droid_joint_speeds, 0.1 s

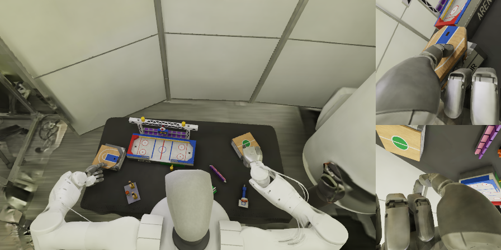R joints 107 -83 -29 123 -111 3 -32, 465 -283 215, 50 -6 -87, -86 9 -50, 0, tips -41 -88 188, -40 -90 189, -28 -73 99, -8 -77 94, 10 -84 84. L joints 101 -95 -41 83 28 11 -32, 378 490 108, 64 -75 -18, -12 13 -98, 8, tips -44 84 189, -44 99 187, -28 77 99, -7 79 94, 11 85 83. Camera -85 15 1320, 54 2 -84, 7 -100 2

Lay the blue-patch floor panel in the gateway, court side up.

[0.00, 0.00, 0.00, 0.00, 0.00, 0.00, 0.00, 1.00, 0.000, 0.000, 0.000, 0.000, 0.000, 0.000, 0.000, 0.000, 0.000, 0.000, 0.000, 0.000, 0.000, 0.000, 0.000, 0.14, -0.34, 0.32, 1.10, -0.11, -0.98, -0.03, 1.00, 0.000, 0.000, 0.000, 0.000, 0.000, 0.000, 0.000, 0.000, 0.000, 0.000, 0.000, 0.000, 0.000, 0.000, 0.000]
